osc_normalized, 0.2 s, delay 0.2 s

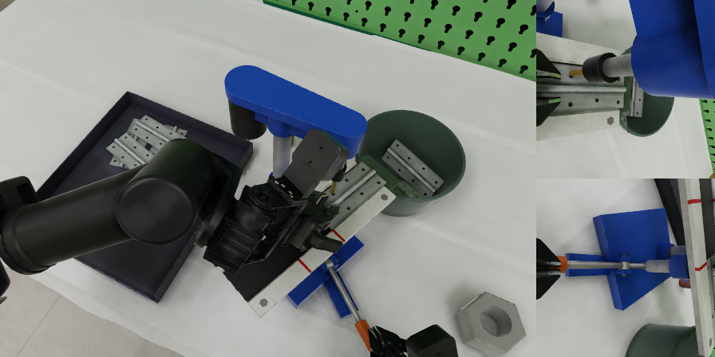R 408 -188 74, 50 59 -63, 77 -64 1, 0. L 524 -38 186, 67 -27 -69, -37 -93 0, 16. Camera 216 -96 772, 46 23 -86, 45 -89 0

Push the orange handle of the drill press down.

[0.022, 0.027, 0.134, 0.002, -0.005, 0.002, 1.00, 0.002, 0.000, -0.034, 0.000, 0.000, 0.000, 0.67]
